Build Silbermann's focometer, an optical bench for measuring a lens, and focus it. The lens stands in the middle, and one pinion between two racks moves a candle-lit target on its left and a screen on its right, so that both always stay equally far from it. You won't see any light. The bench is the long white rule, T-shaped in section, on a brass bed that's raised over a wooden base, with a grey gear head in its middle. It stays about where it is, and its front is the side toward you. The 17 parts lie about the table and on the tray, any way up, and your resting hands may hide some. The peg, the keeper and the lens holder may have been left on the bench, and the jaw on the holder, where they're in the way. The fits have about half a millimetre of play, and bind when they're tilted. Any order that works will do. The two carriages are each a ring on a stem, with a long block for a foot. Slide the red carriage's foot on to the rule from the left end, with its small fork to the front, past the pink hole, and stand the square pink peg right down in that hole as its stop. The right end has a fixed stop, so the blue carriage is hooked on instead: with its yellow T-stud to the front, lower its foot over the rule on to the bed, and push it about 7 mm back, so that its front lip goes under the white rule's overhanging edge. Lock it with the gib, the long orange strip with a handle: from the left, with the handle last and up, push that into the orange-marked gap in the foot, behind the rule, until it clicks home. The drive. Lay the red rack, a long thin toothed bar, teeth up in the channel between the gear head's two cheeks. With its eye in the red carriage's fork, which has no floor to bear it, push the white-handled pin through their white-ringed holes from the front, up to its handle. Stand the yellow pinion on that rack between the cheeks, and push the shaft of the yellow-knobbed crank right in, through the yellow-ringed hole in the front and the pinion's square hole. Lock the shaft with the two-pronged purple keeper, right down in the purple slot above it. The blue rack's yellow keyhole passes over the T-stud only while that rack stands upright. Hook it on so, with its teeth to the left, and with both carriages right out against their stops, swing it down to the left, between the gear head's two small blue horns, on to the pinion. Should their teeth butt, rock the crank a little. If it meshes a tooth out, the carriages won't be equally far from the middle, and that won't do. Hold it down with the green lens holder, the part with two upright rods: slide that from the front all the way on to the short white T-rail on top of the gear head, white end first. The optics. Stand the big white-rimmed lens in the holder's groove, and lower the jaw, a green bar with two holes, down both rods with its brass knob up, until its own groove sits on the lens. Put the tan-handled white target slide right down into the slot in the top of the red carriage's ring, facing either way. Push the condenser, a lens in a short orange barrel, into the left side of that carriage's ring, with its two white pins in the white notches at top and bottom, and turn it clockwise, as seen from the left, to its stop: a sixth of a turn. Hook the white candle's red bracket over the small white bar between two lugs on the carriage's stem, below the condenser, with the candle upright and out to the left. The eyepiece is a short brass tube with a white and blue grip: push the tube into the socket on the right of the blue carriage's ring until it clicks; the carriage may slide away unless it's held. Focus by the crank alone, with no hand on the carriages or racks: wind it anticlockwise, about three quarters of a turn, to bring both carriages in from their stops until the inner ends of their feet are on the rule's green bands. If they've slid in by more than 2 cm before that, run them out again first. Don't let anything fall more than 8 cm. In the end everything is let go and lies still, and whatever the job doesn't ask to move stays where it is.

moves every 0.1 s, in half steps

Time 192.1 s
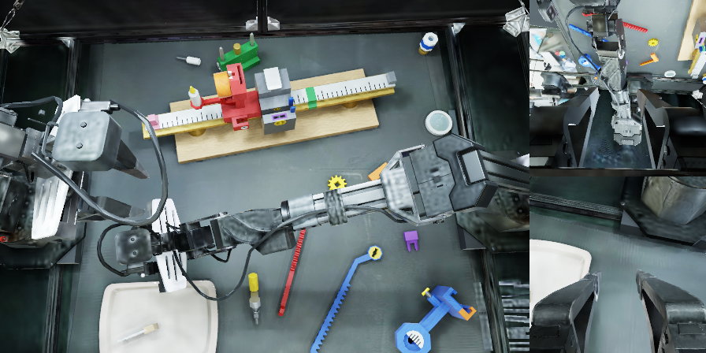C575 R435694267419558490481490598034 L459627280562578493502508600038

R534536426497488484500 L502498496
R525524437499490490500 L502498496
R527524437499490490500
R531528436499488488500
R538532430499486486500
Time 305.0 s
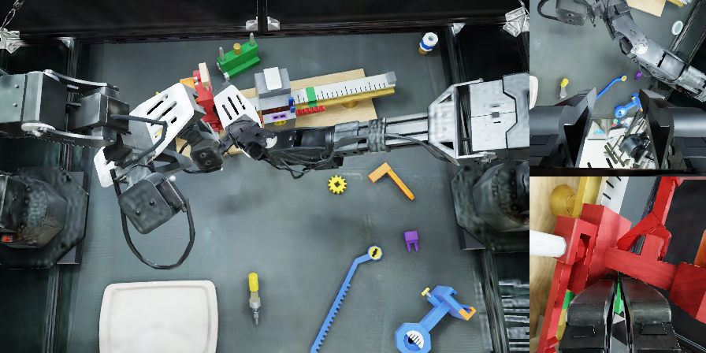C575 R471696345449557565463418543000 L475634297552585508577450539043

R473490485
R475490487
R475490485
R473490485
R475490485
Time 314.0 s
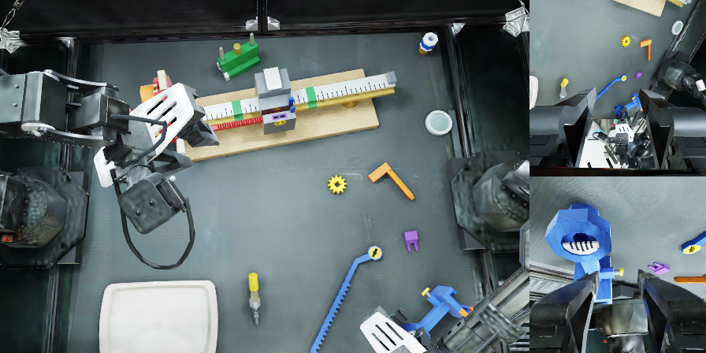C575 R563704241537584540431495572037 L475634297552585508577450539043

R541512490503498490500
R534510494502498492500
R526506495500498494500
R522506497
R522506497502498494500
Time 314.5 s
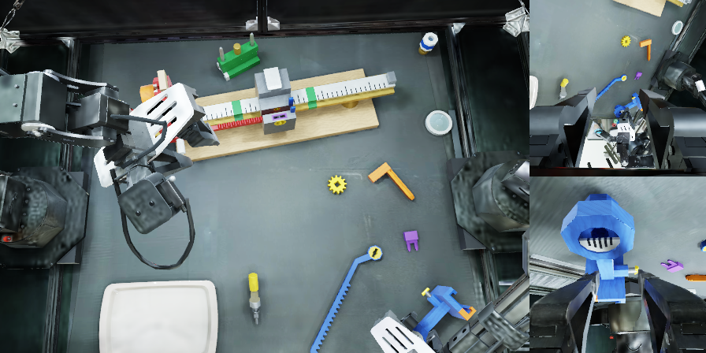C575 R569705239540582542431497572037 L475634297552585508577450539043

R522506495
R524506495500498494500
R522506497
R514504497
R508500496
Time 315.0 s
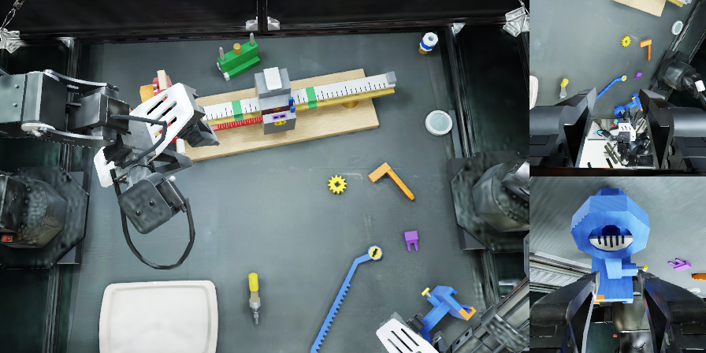C575 R571705239542580542431498572037 L475634297552585508577450539043

R508502498
R506502498
R508502498
R506502498
R506502498
R506500498
R506502498
R506502498
R510506501
R512510503
R512512505
R514512505
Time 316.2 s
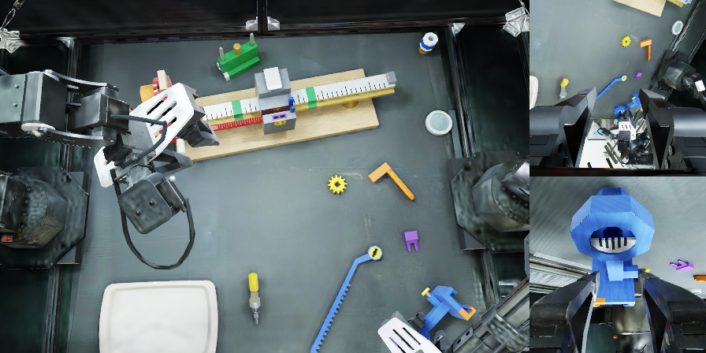C575 R573707240542580542431499572037 L475634297552585508577450539043

R514512505498500500500
R514512505
R512512505
R510510505
R508508502
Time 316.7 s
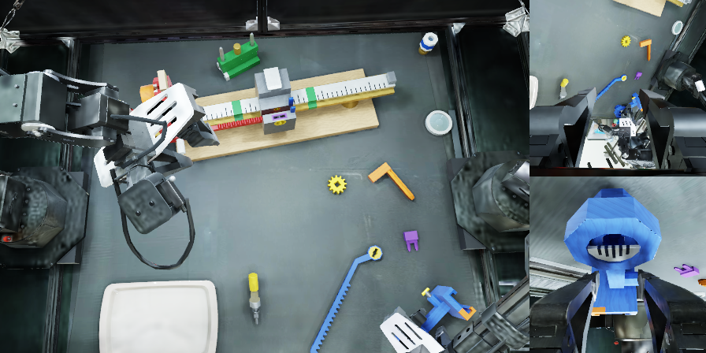C575 R574710241543580542431499572037 L475634297552585508577450539043

R508508502
R510510505
R510510505
R510510505
R512512505
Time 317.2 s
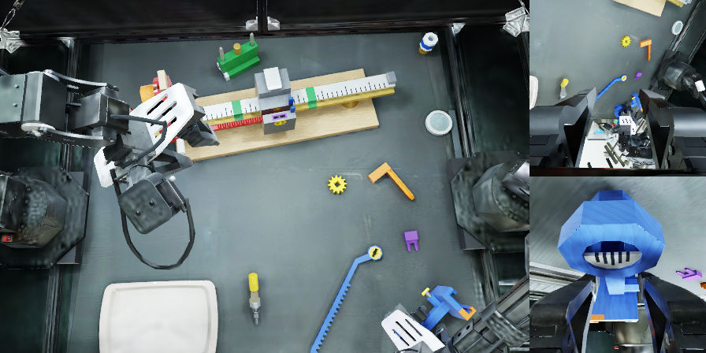C575 R575712242542580542431499572037 L475634297552585508577450539043

R512510505
R510510505
R510512505
R508510504
R508508504
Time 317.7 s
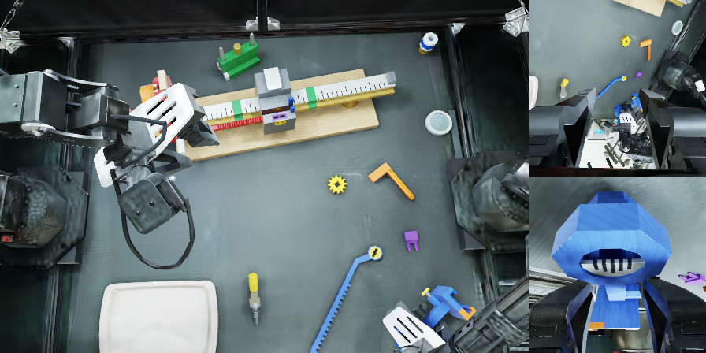C575 R577714243542581541431499572037 L475634297552585508577450539043

R508504502
R506502500
R506502500
R506502500
R506500500
R504502500
R506502500
R504502500
R506502500
R504502500
hold
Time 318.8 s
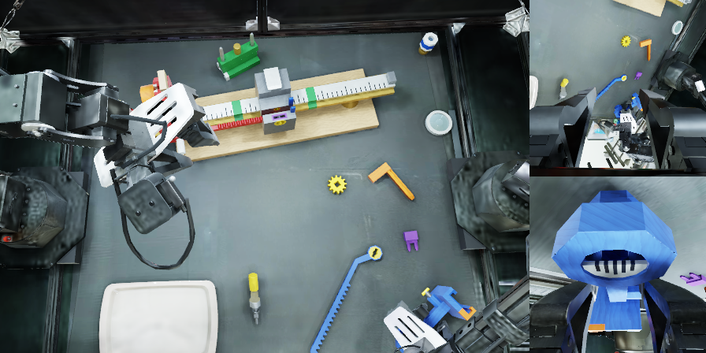C575 R577714243542581541431499572037 L475634297552585508577450539043

hold
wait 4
R502500502502500500463
R500500502502498500463
R500498500500500500477
R498500498500500500483
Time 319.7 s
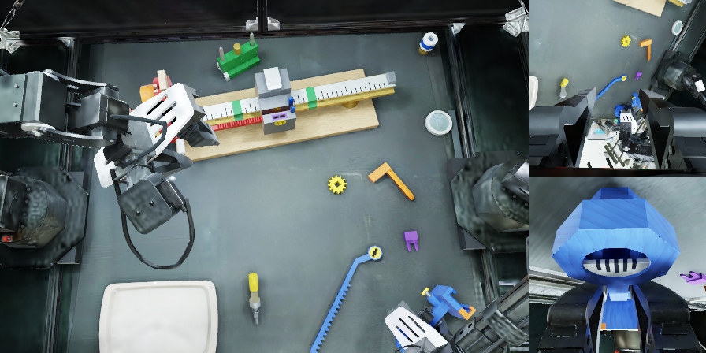C575 R578714243542580542431499572018 L475634297552585508577450539043

R498500498500500500483
R498500498500500500483
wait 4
R492480496498502502490
R486460495498504504490
R476450499500510506490
R468442504503516510490
R455452516509526514490
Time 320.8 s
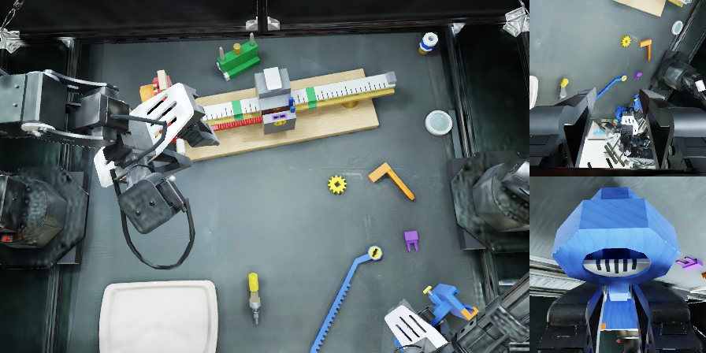C575 R576709244544579543434495575018 L475634297552585508577450539043

R445460523513532519490
R438468529517536519490
R440474533521538517490
R438472535521538519490
R442474537521538517490
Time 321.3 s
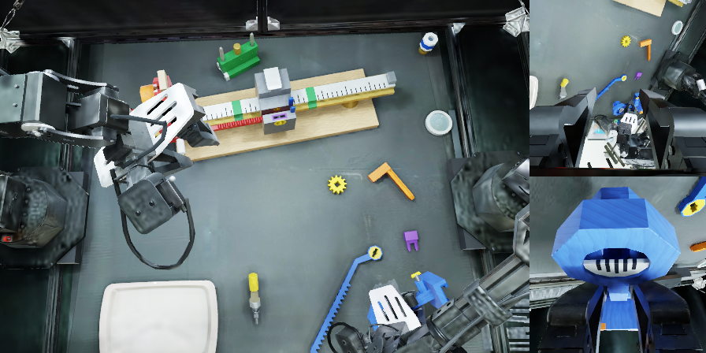C575 R565704251546577544458476588018 L475634297552585508577450539043

R444474537521538519490
R444474541521538519490
R446472543521536517490
R446472545523538517490
R448472547523538517490
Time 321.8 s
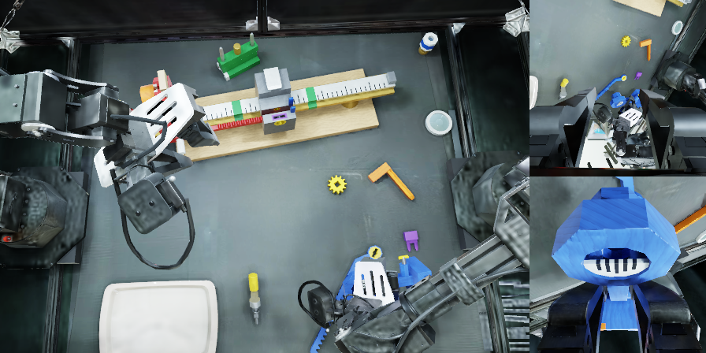C575 R555699260549576543487457589018 L475634297552585508577450539043

R450470547523538519490
R453470550523538517490
R455470552523538517490
R455468554525538517490
R457470556525538517490
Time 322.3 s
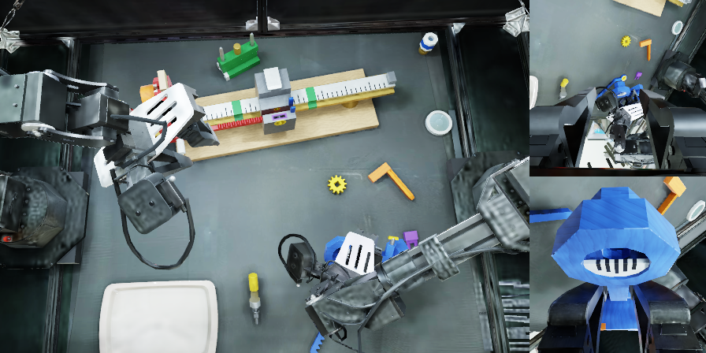C575 R547695270553573542517442579018 L475634297552585508577450539043

R461470558525538517490
R461468558525538517490
R465468558527538517490
R467466560527538517490
R469466560527538517490
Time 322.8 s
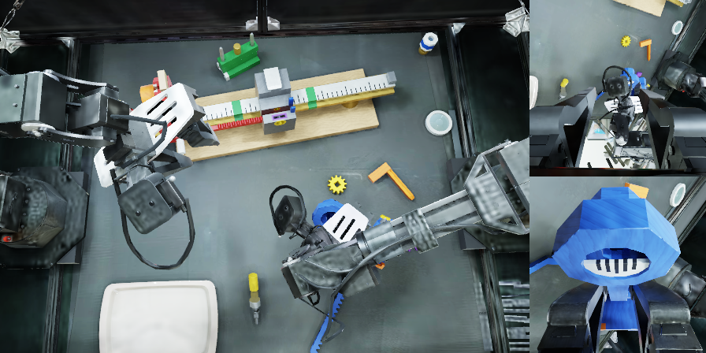C575 R540690281557571541543432559018 L475634297552585508577450539043

R471466563527538517490
R475468565527538515490
R477472565527538515490
R481478565529538516490
R485480565531538516490
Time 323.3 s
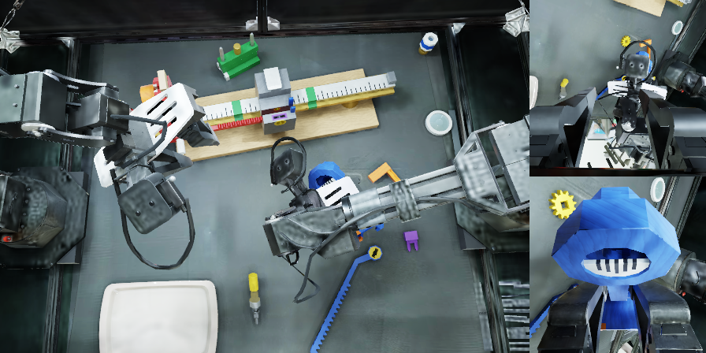C575 R537686293561569539562428530018 L475634297552585508577450539043

R489484566529538514490
R491484568529538514490
R493486568531538514490
R495484568531536514490
R497484568531536514490
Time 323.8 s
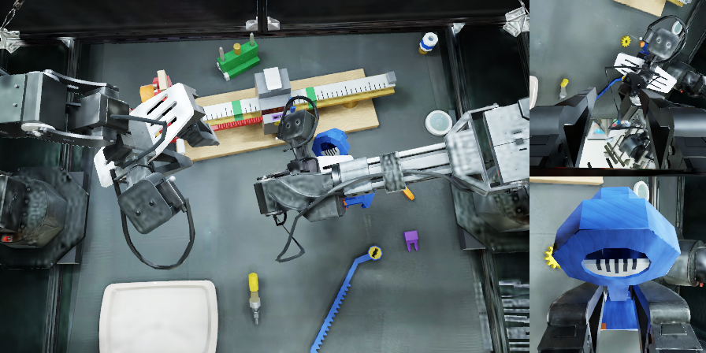C575 R536685306566566536571430496018 L475634297552585508577450539043

R499484568533536514490
R503484568533536512490
R504484570533538512490
R507484568533538512490
R507484568533536512490
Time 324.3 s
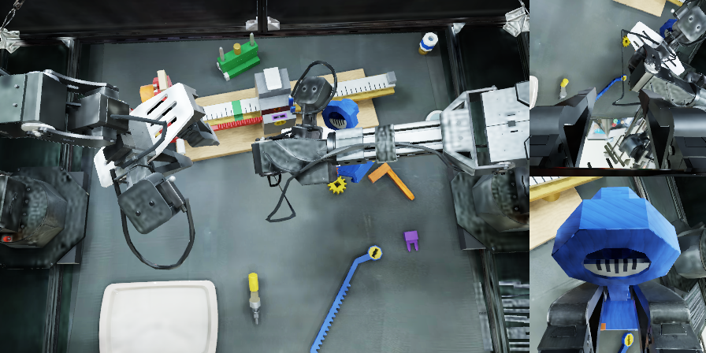C575 R537684319571563532570440462018 L475634297552585508577450539043

R509484569534536510490
R511482569536536508490
R515482569536536508490
R517482569536536508490
R519482567536534508490
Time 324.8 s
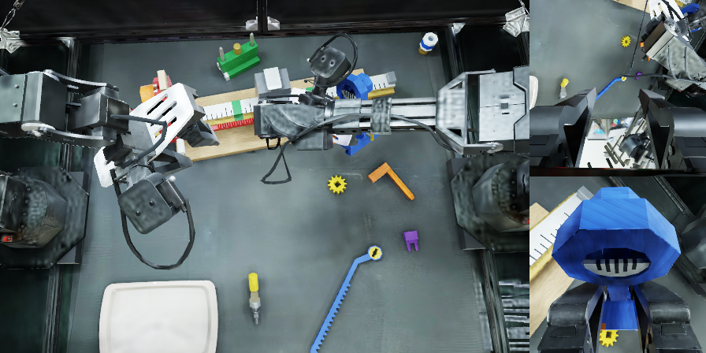C575 R540683331576559527559456433018 L475634297552585508577450539043

R519482567536534508490
R523480567538534506490
R525480565538534506490
R527480565538536504490
R527480563538534504490
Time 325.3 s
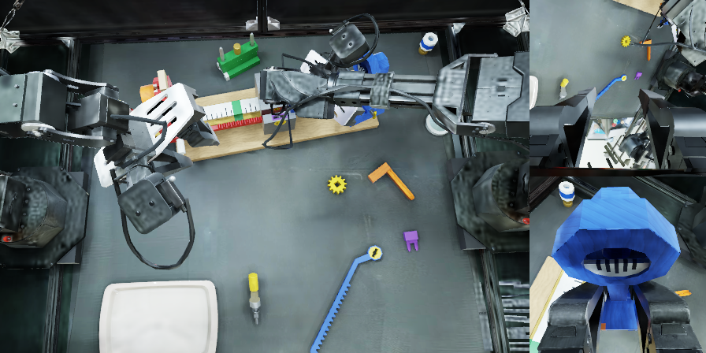C575 R546682343581555522540477411018 L475634297552585508577450539043

R531480564536534504490
R529480558534530504490
R522482543526522503490
R518492533520518501490
R519498529518516499490
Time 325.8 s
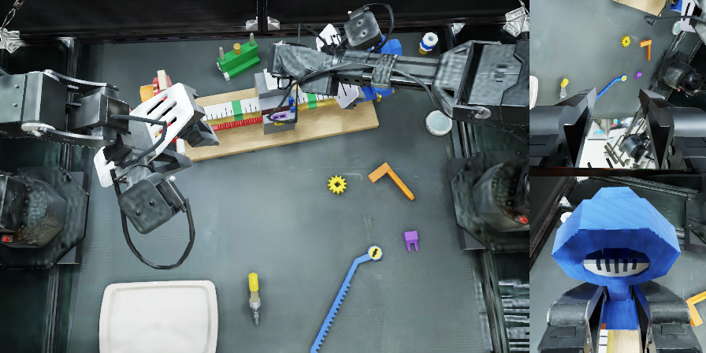C575 R550681351584552518524494403018 L475634297552585508577450539043

R517498525516514499490
R513500521512510501490
R509504516510506501490
R507506512508504500490
R509504510506504500490
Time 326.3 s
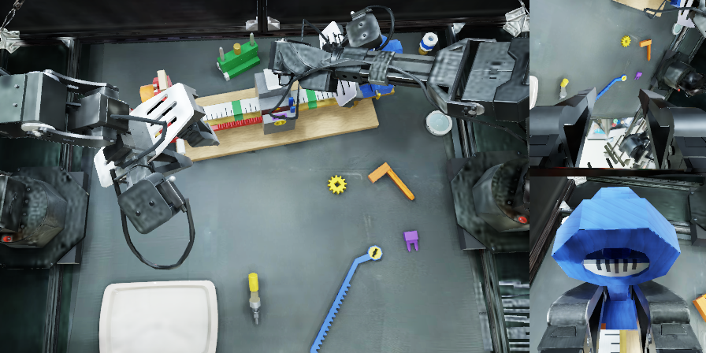C575 R551684354584551517520499402018 L475634297552585508577450539043

R509504510
R507504510
R505498510
R505494510506502500490
R505492510506502502490
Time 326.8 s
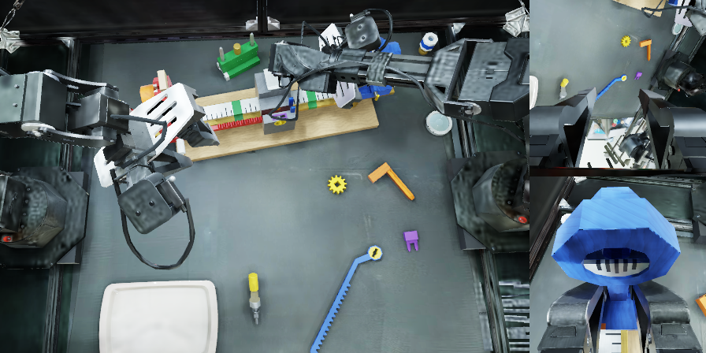C575 R551686354584551517520499402018 L475634297552585508577450539043

R505490510506502502490
R508490508
R508488508
R508488508
R508488508
R508488508
R508488508
R508488508
R508488508
R508488508
R508488508
R508488508
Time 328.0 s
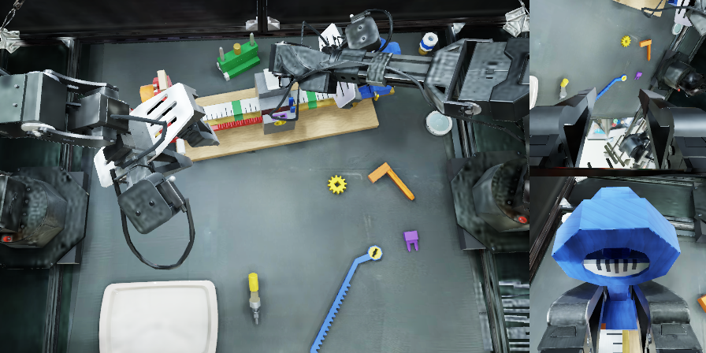C575 R551686354584551517520500402018 L475634297552585508577450539043

R506488508
R506488506
R502490502
R500490500
R500490500
R500490500
R500490500
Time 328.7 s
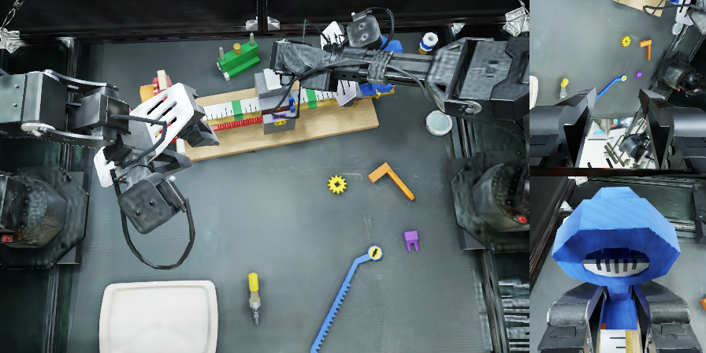C575 R552685355584551517519501402018 L475634297552585508577450539043

R500492500
R500494502
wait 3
R502504500
R502510500498502500490
R502510500
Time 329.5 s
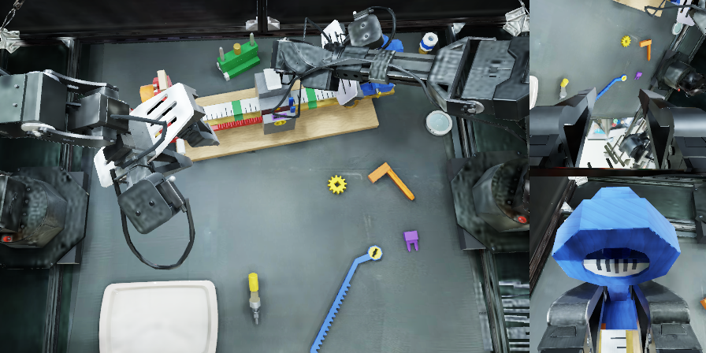C575 R552685355584551517519501402018 L475634297552585508577450539043

R502514500
R500520500
R500520498
R500524498
R500528498
